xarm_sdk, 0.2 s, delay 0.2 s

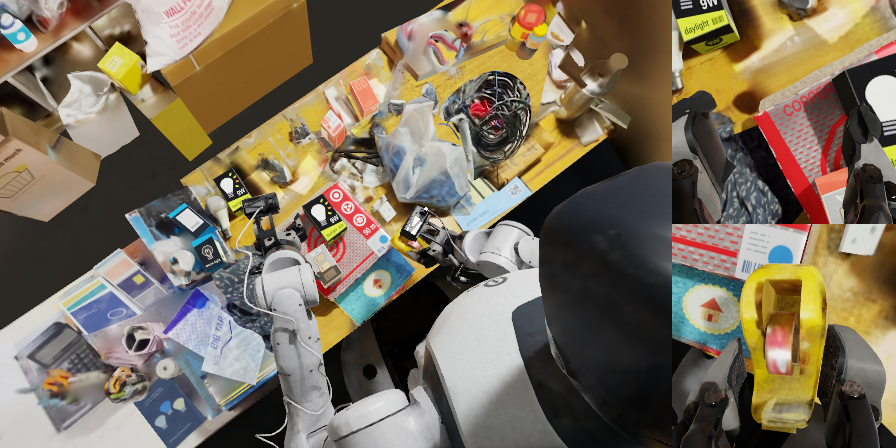R 257 1 124, 39 43 -81, 56 -81 -16, 48. L 416 272 182, 67 -9 -73, -13 -99 0, 73. Camera 175 226 1129, 20 -7 -98, -39 -92 -1
right.set_servo_cartesian([256.5, 0.6, 124.3, -168.8, -34.1, 28.5])
right.set_gripper_position(337)
left.set_servo_cartesian([415.9, 272.1, 181.7, 179.8, -42.8, -7.5])
left.set_gripper_position(516)

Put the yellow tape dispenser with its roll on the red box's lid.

right.set_servo_cartesian([287.3, 29.4, 124.1, -169.1, -34.5, 24.0])
right.set_gripper_position(210)
left.set_servo_cartesian([415.7, 271.8, 181.8, 179.8, -42.8, -7.5])
left.set_gripper_position(520)
